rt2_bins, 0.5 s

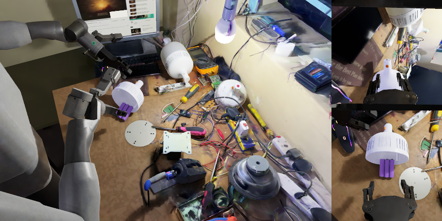R 316 150 86, 44 37 -82, 62 -78 -3, 72. L 427 297 99, 48 -65 -60, 38 -46 80, 46. Camera 207 -435 825, 30 53 -80, 87 -49 0

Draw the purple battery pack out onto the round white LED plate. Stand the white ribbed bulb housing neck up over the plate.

0 144 142 97 133 118 119 0 144 112 111 136 136 127 94
